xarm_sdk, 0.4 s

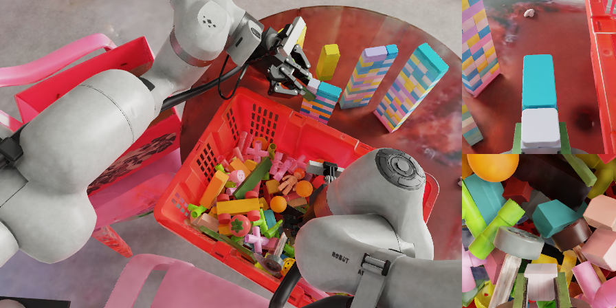R 230 -176 94, -13 26 -96, -7 -96 -25, 23. L 542 -194 175, -33 -80 -49, -93 37 1, 24. Camera 102 -74 878, 37 6 -93, 6 -100 -4
right.set_servo_cartesian([229.8, -176.4, 94.2, -165.1, 8.4, -1.9])
right.set_gripper_position(213)
left.set_servo_cartesian([541.6, -193.6, 174.8, 179.3, -60.3, -111.4])
left.set_gripper_position(228)

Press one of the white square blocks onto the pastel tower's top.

right.set_servo_cartesian([234.7, -186.3, 113.6, -165.6, 7.7, -2.0])
right.set_gripper_position(4)
left.set_servo_cartesian([541.8, -193.5, 169.9, 179.3, -60.1, -111.4])
left.set_gripper_position(0)
